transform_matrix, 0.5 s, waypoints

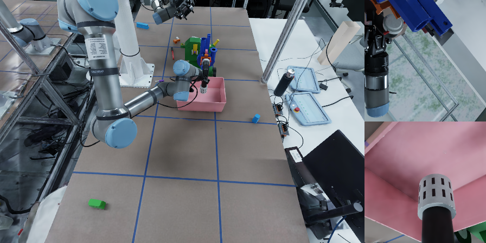R 512 -237 205, 46 55 -70, -76 65 1, 37. L 395 2 475, 41 -91 -3, 73 31 61, 48. Camera 420 -1132 1012, -3 57 -82, 100 5 0
right matrix: -0.463 -0.760 0.456 0.512 -0.526 0.650 0.548 -0.237 -0.713 0.014 -0.701 0.205; gripper: 0.037
left matrix: 0.544 0.734 0.407 0.395 0.272 0.305 -0.913 0.002 -0.794 0.607 -0.033 0.475; gripper: 0.048

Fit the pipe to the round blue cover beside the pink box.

right matrix: -0.463 -0.759 0.457 0.512 -0.526 0.651 0.547 -0.236 -0.713 0.013 -0.701 0.175; gripper: 0.000
left matrix: 0.544 0.733 0.409 0.395 0.273 0.306 -0.912 0.002 -0.793 0.608 -0.034 0.475
